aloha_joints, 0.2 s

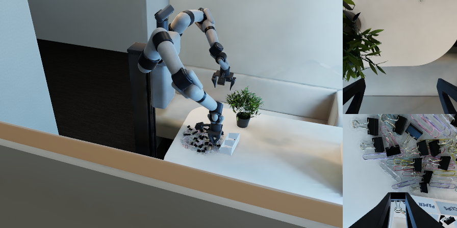R joints -62 36 -99 -85 -54 -26 -38, 379 -137 61, 0 0 -100, -5 100 0, 18. L joints -53 74 -75 -141 -8 59 -58, 341 192 224, -2 2 -100, -100 -3 2, 89. Torso joints 680. Base. Camera 643 -1595 1248, -27 78 -56, 94 33 0
[-0.927, 1.286, -1.308, -2.464, -0.133, 1.032, -1.016, 0.99, -1.083, 0.624, -1.722, -1.486, -0.944, -0.457, -0.658, 0.19, 0.680, 0.000, 0.000, 0.000]

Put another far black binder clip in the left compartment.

[-0.927, 1.286, -1.308, -2.464, -0.133, 1.032, -1.016, 0.99, -1.084, 0.626, -1.721, -1.484, -0.927, -0.473, -0.659, 0.15, 0.680, 0.000, 0.000, 0.000]
